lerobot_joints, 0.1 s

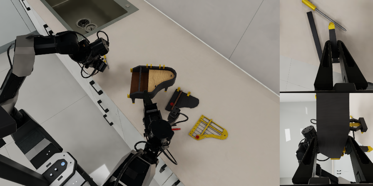R joints 8 103 -32 -70 45 89, 382 -171 141, 63 78 -1, -2 0 -100, 40. L joints -33 131 -125 61 25 -31, 430 135 48, 49 16 -86, 7 -99 -14, 12. Camera 96 -385 750, 40 33 -85, 63 -77 -1
{"right_j1.pos": 7.8, "right_j2.pos": 103.1, "right_j3.pos": -32.3, "right_j4.pos": -69.6, "right_j5.pos": 45.0, "right_j6.pos": 89.2, "right_grip.pos": 38, "left_j1.pos": -32.9, "left_j2.pos": 131.1, "left_j3.pos": -125.3, "left_j4.pos": 61.4, "left_j5.pos": 25.4, "left_j6.pos": -30.8, "left_grip.pos": 11}

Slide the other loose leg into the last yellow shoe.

{"right_j1.pos": 7.8, "right_j2.pos": 103.1, "right_j3.pos": -32.3, "right_j4.pos": -69.6, "right_j5.pos": 45.0, "right_j6.pos": 89.2, "right_grip.pos": 0, "left_j1.pos": -31.8, "left_j2.pos": 130.7, "left_j3.pos": -125.0, "left_j4.pos": 60.2, "left_j5.pos": 22.2, "left_j6.pos": -38.3, "left_grip.pos": 0}
